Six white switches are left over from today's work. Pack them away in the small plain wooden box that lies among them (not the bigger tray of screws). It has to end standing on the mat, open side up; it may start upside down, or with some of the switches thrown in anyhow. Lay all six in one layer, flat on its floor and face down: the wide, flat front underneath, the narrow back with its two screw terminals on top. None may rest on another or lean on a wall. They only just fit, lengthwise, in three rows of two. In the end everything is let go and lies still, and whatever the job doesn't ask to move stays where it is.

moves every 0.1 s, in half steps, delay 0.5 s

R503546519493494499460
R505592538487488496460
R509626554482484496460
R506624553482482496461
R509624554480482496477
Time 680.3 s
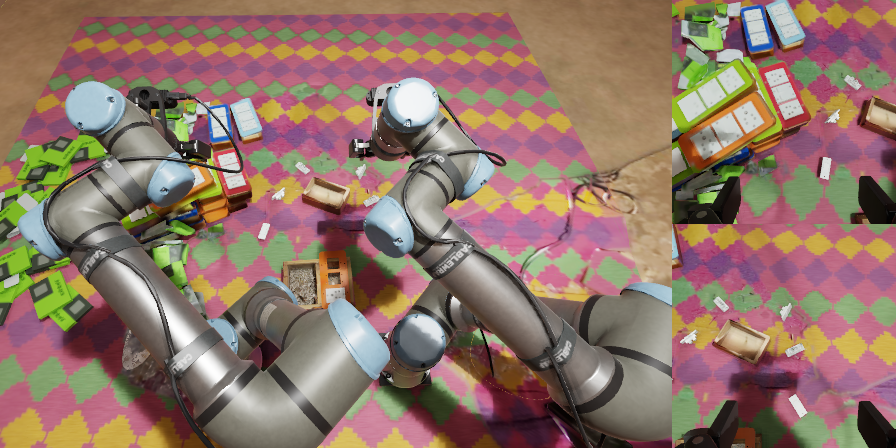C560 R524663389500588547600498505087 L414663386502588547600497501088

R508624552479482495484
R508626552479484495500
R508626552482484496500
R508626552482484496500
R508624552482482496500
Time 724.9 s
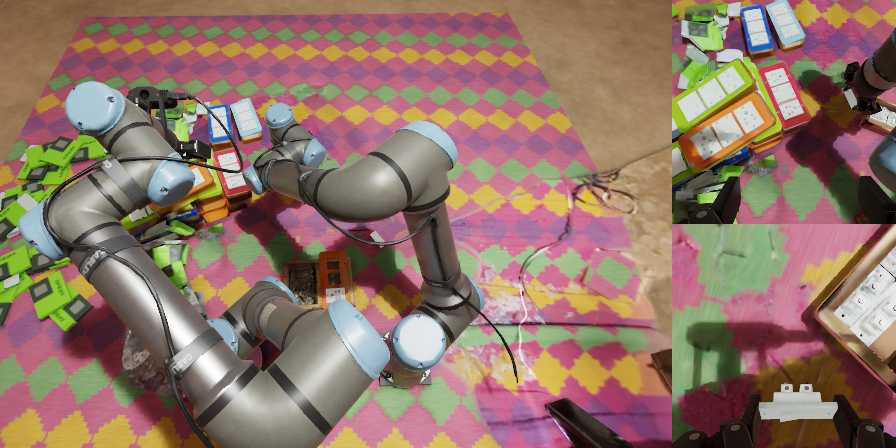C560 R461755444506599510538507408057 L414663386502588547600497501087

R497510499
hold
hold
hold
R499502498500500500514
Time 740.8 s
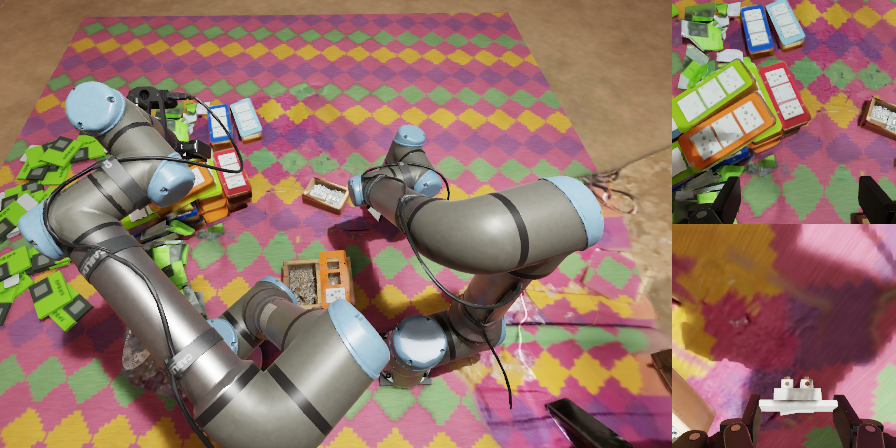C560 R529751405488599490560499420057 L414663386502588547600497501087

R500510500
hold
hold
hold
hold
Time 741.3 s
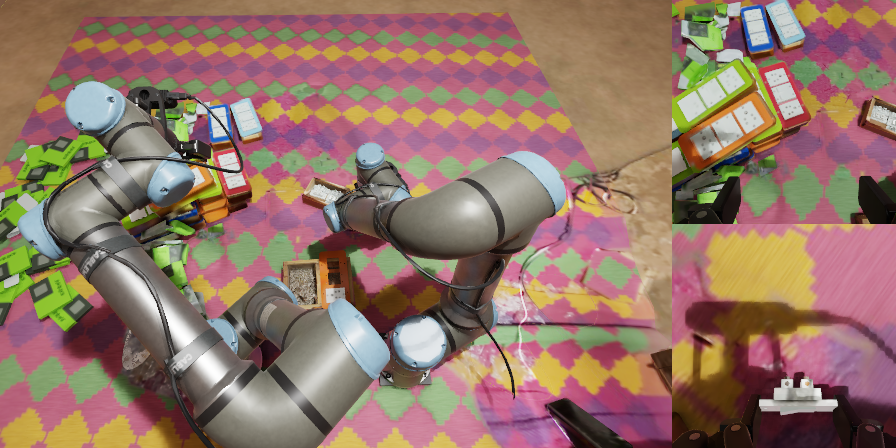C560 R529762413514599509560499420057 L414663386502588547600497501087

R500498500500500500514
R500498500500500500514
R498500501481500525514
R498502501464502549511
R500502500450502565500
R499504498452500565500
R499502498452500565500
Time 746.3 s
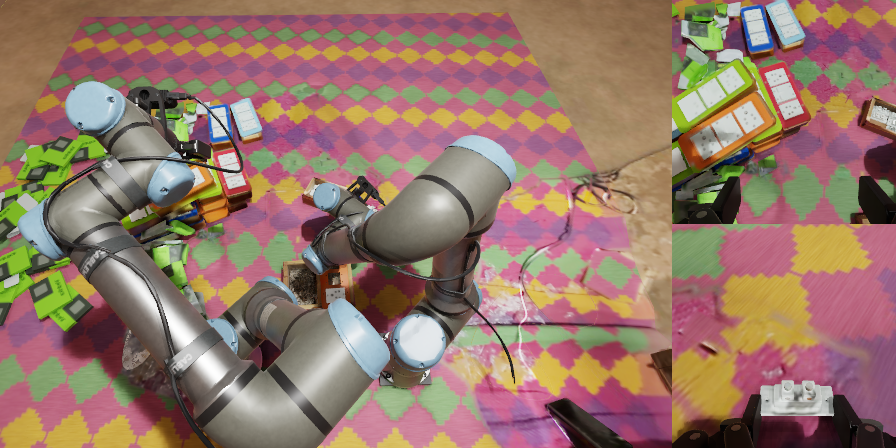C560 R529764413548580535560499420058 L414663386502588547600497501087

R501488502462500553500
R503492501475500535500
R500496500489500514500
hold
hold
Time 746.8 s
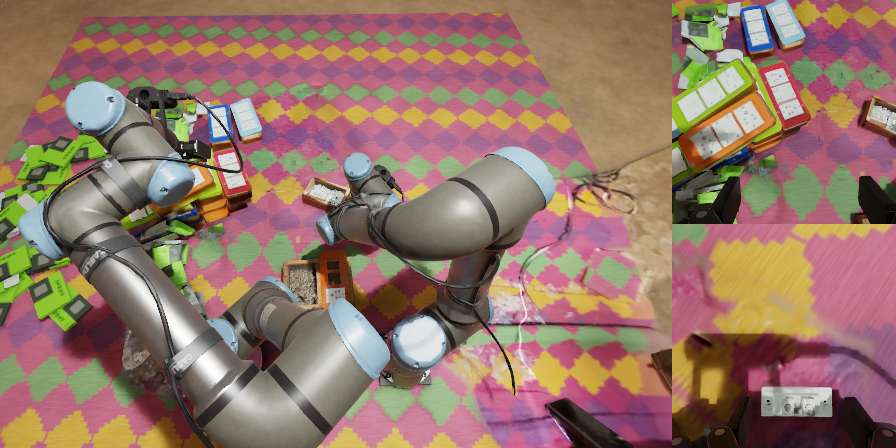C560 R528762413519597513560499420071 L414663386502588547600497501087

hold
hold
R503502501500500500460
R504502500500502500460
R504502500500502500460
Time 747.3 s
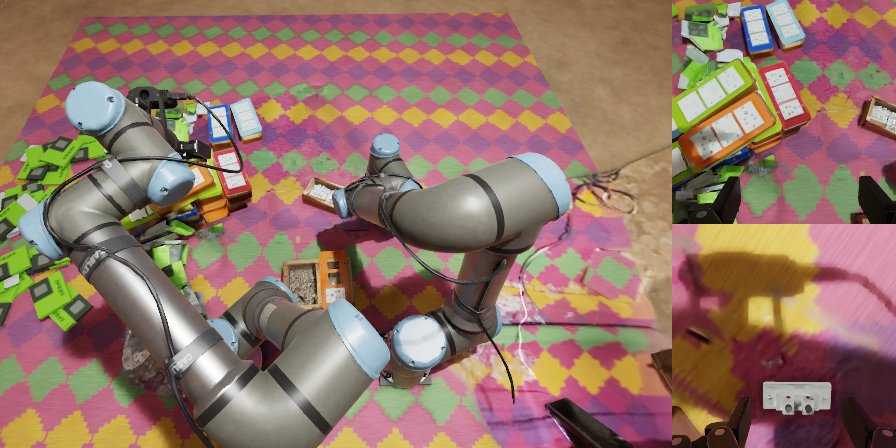C560 R528761413500600499560500420071 L414663386502588547600497501087

R502500499500502500460
R502500499500500500462
R502500499500500500469
R501464497500494500476
R498438501500488500476
R459428512502474499476
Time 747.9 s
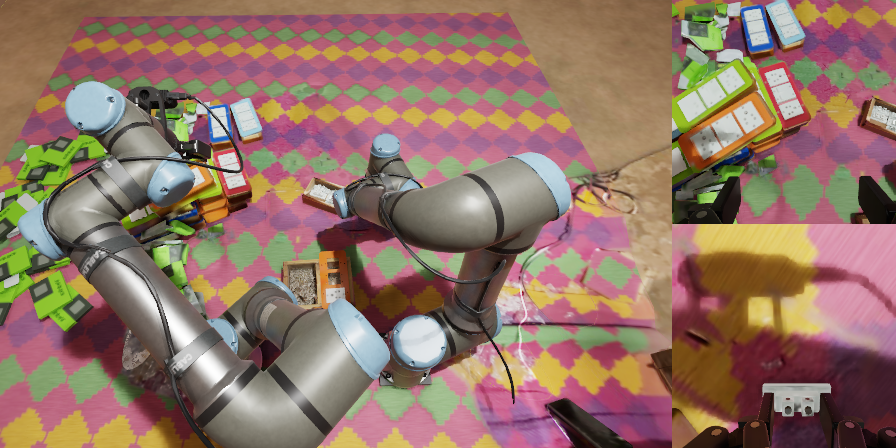C560 R529761413500600499559499420038 L414663386502588547600497501087

R418448523502466499490
R378472532500460500490
R370488536500460500490
R363498535500458500490
R365498534500458500490
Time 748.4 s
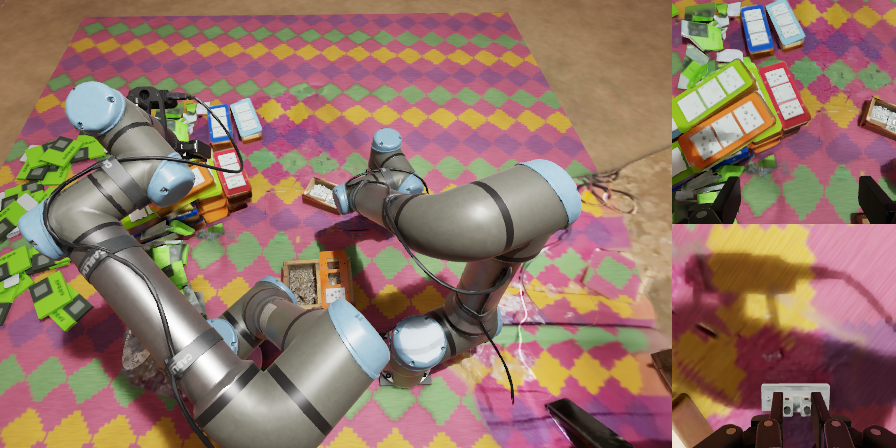C560 R529756413500600499562499421024 L414663386502588547600497501087

R365498534500460500490
R364498537500460500490
R415498523500474500490
R464500509500488500490
hold
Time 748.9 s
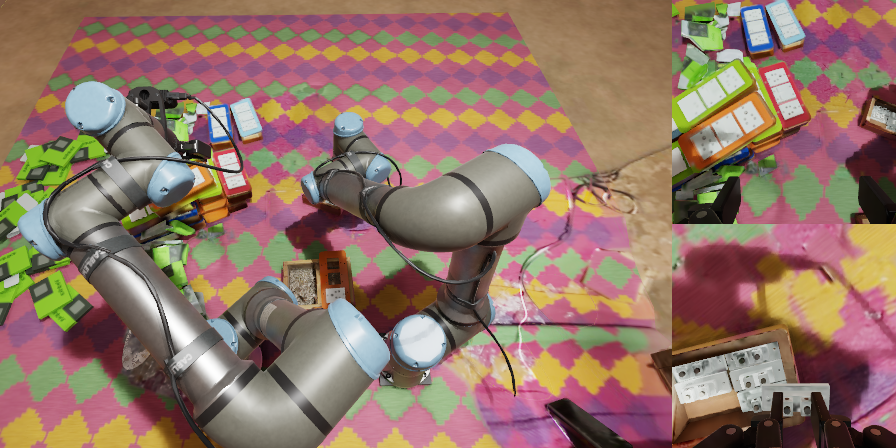C560 R501749420500600500584500446024 L414663386502588547600497501087

hold
hold
hold
R502512499497500499490
R504526498495500498490
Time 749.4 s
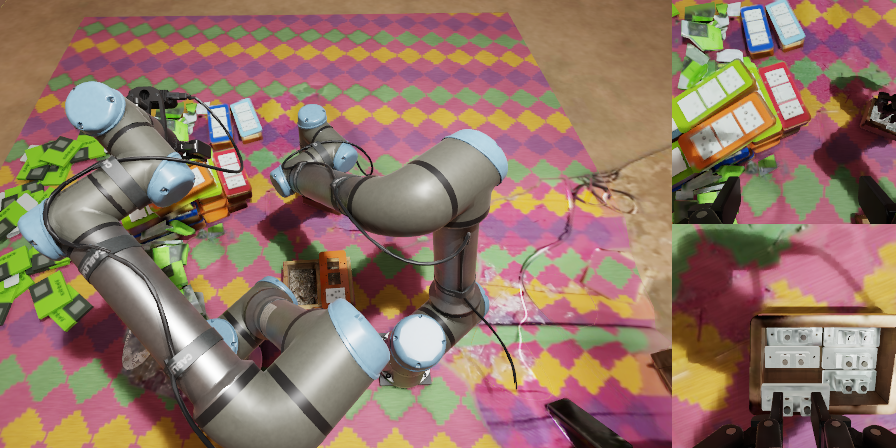C560 R481749426500600500594499465024 L414663386502588547600497501087

R503542496
R499546498
R496538497
R494528496
R496518497
R499518498
R499512498
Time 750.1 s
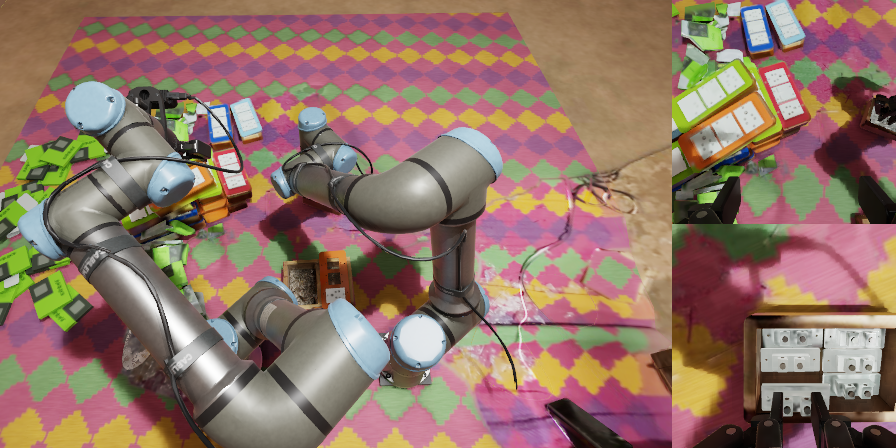C560 R482753425501600498594498465024 L414663386502588547600497501087

R499508498
hold
hold
R500502500500500500514
R500500500500500500507
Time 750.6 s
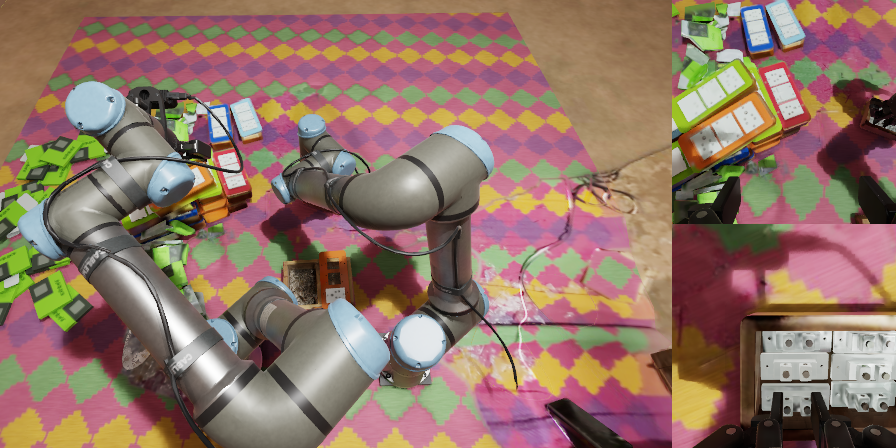C560 R481758425501600498594498465024 L414663386502588547600497501087

R500488500500500500507
R500478500
R504438487
R512408474503500501500
R521380449
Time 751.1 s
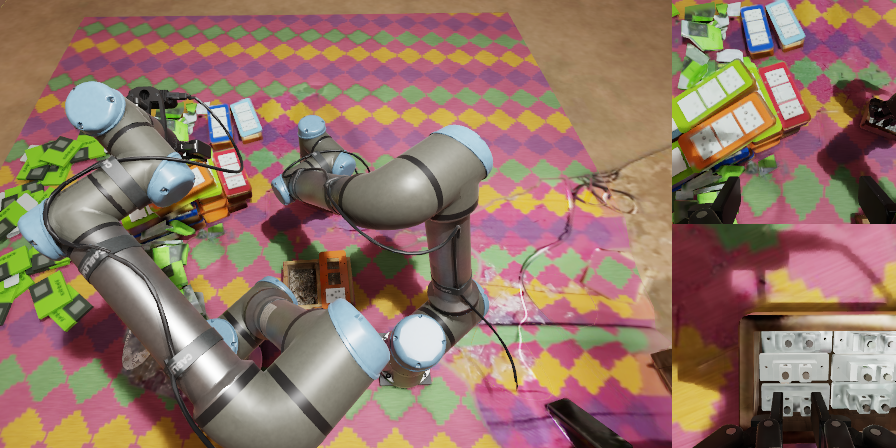C560 R481759425501600498594498465026 L414663386502588547600497501087

R528380436505500502500
R520420454
R509466482
hold
hold
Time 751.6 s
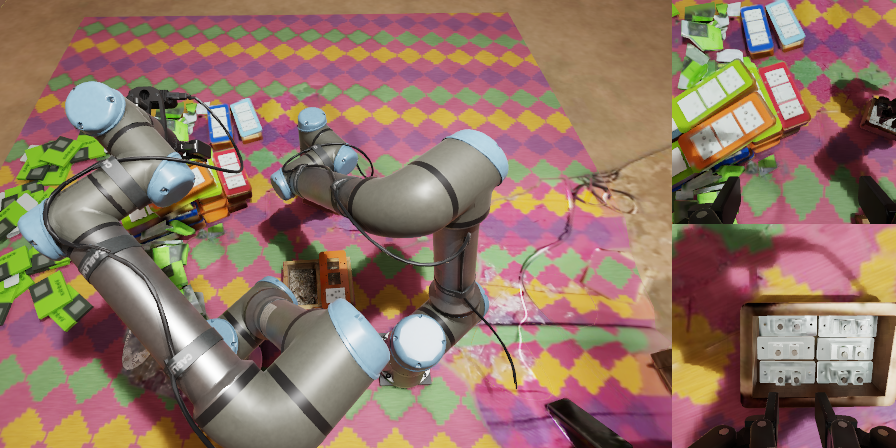C560 R482748422501600498594498465030 L414663386502588547600497501087

R511480495500500500540
R521460489500500500540
R529442487500500500540
R529440490500500500540
R517462494500500500530
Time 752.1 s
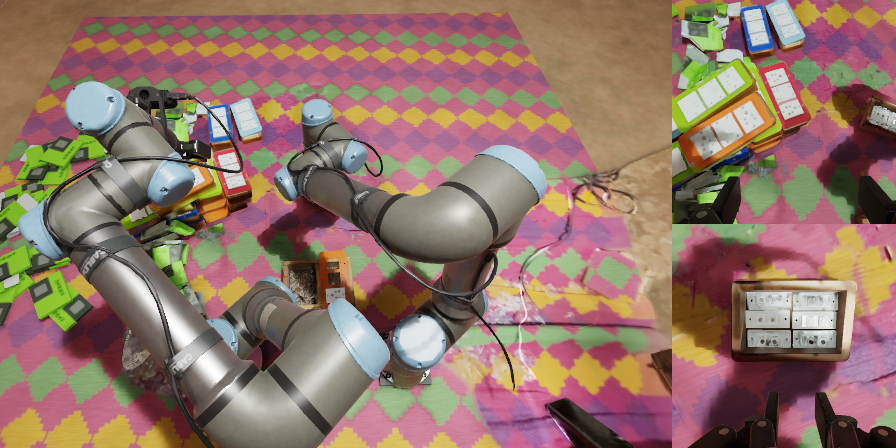C560 R485735415500600500594500465030 L414663386502588547600497501087

R506482499501500502517
R501498502501502502505
hold
hold
hold
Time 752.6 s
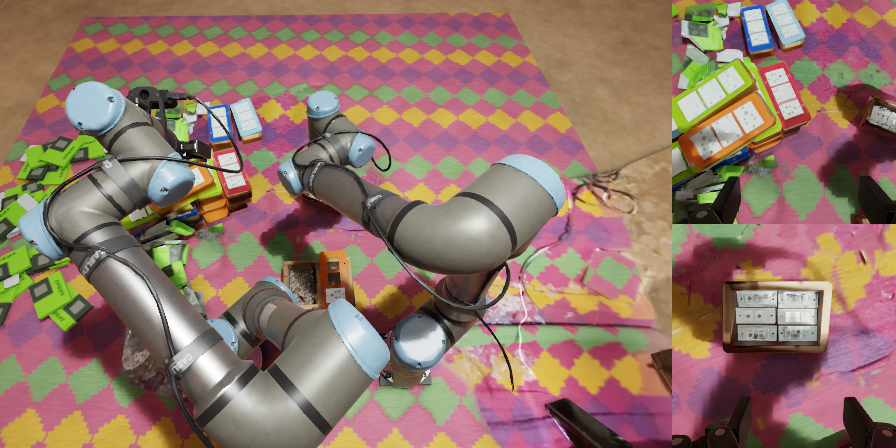C560 R490726412501600499594499465076 L414663386502588547600497501087

hold
hold
hold
hold
hold
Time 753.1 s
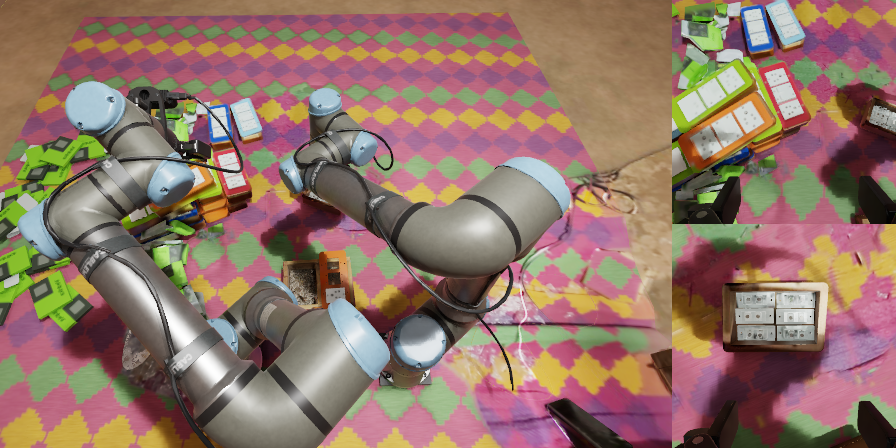C560 R490725412500600499593499464087 L414663386502588547600497501087

hold
hold
hold
hold
hold
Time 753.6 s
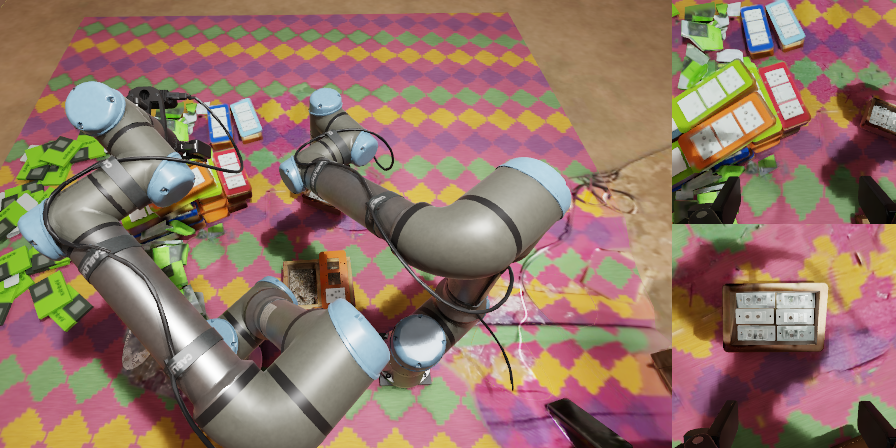C560 R490725412500600500593500464087 L414663386502588547600497501087

hold
hold
hold
hold
hold
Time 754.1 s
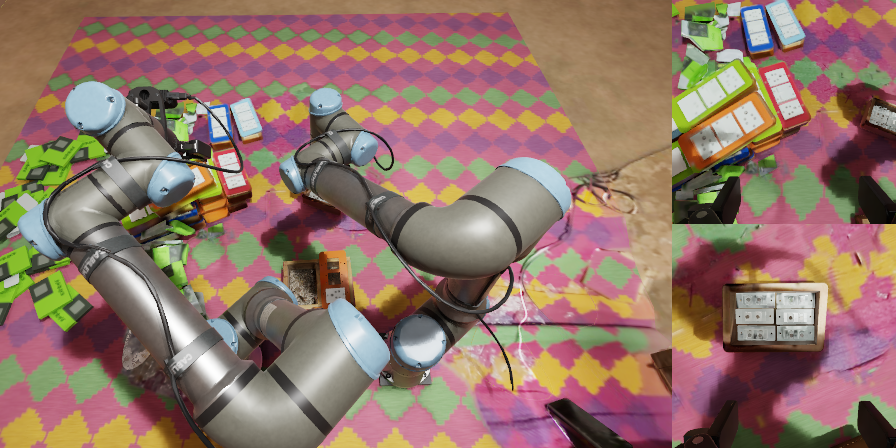C560 R490725412500600500593500464087 L414663386502588547600497501087

done
